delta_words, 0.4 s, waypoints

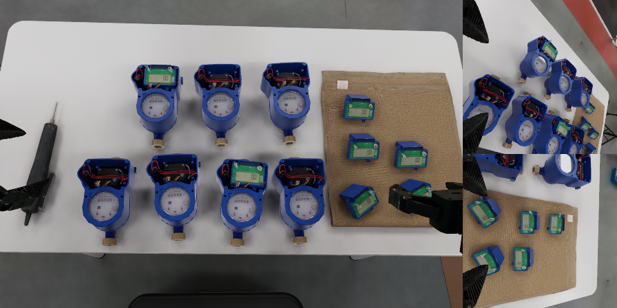R 377 746 193, -3 85 53, 100 0 4, 93. L -302 698 226, 58 70 42, 52 7 -85, 93. Camera 943, 3 95 32, 100 -3 0

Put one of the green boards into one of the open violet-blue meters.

R right 52 down 57 near 12 tipnear 1 ccw 12 tipleft 1 close 14 L right 92 down 27 away 39 tipaway 4 ccw 6 tipright 6 close 39
